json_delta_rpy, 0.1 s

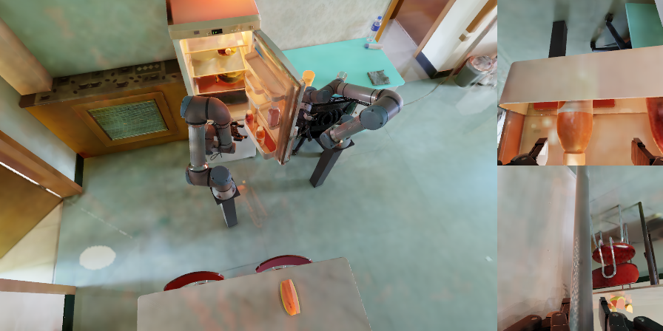R 68 -91 179, -59 64 -50, -74 -67 1, 33. L 291 157 98, -16 -91 -39, 98 -18 0, 88. Camera -668 588 1579, 42 -20 -88, -43 -90 0

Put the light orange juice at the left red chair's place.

{"left": {"position": {"x": 0.2, "y": 0.6, "z": 0.1}}}
